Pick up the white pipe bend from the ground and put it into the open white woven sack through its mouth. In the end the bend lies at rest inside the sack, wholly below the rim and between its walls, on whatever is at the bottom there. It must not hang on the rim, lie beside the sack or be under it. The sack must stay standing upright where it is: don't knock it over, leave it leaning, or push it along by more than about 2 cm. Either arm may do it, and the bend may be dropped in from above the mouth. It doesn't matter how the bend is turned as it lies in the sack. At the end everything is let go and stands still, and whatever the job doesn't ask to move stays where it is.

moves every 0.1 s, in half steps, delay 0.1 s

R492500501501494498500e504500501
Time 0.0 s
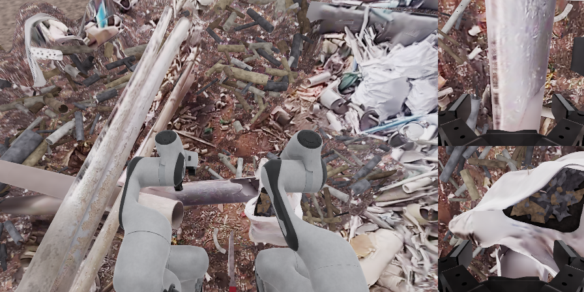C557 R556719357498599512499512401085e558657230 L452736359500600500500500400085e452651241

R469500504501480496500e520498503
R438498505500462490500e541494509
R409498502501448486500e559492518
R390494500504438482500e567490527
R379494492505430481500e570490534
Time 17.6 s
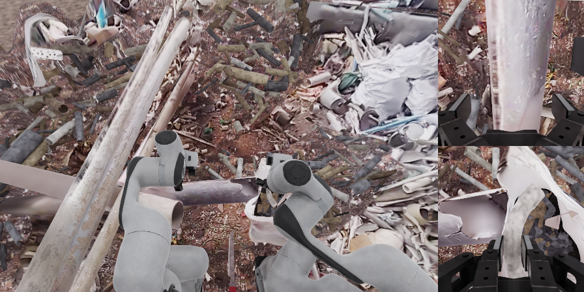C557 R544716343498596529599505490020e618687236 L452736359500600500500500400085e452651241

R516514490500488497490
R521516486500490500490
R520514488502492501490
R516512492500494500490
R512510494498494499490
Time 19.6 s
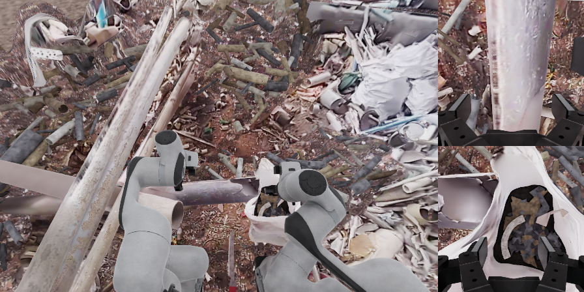C557 R551716339496596528600503503060e619697230 L452736359500600500500500400085e452651241

R504412485
R503448490
R501486496
R498510499
R499504502
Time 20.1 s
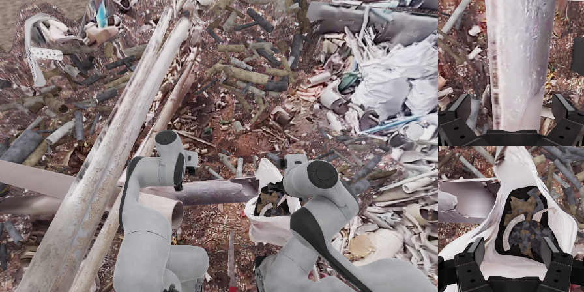C557 R551705337497596527600503503060e617691231 L452736359500600500500500400085e452651241

hold
hold
hold
hold
hold
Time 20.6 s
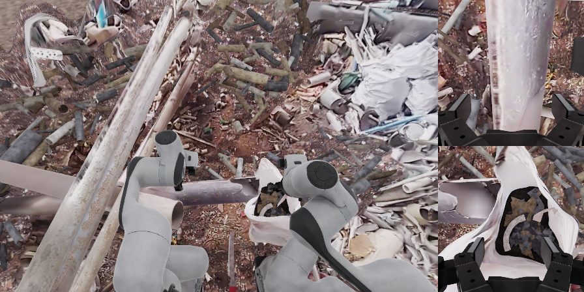C557 R551704337496596528600503503060e617691231 L452736359500600500500500400085e452651241

hold
hold
hold
hold
hold
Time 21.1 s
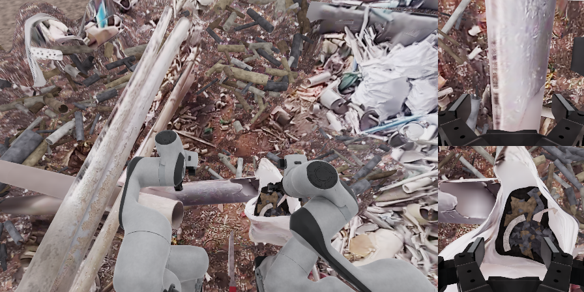C557 R551704337496596527600503503060e617691231 L452736359500600500500500400085e452651241

hold
hold
hold
hold
hold
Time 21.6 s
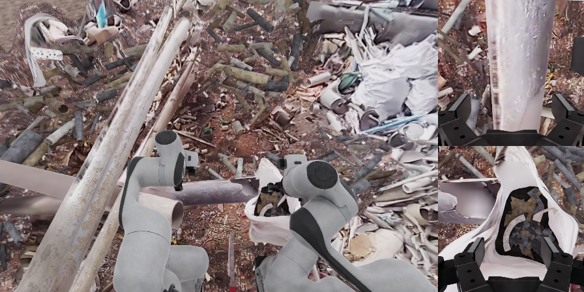C557 R551704337496596527600503503060e617691231 L452736359500600500500500400085e452651241

done
